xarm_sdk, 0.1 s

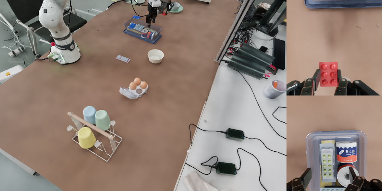R 392 19 109, 2 0 -100, -4 -100 0, 76. L 417 235 116, -2 2 -100, -100 5 2, 37. Camera 884 -1138 848, -24 54 -81, 89 46 4
right.set_servo_cartesian([391.8, 18.5, 109.2, -179.9, -1.2, -2.3])
right.set_gripper_position(734)
left.set_servo_cartesian([417.0, 234.6, 116.0, 179.0, 0.8, -92.6])
left.set_gripper_position(354)

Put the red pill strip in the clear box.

right.set_servo_cartesian([376.5, -39.3, 120.4, -180.1, 0.0, -1.5])
right.set_gripper_position(737)
left.set_servo_cartesian([391.7, 199.0, 123.7, 179.6, -0.3, -92.4])
left.set_gripper_position(0)
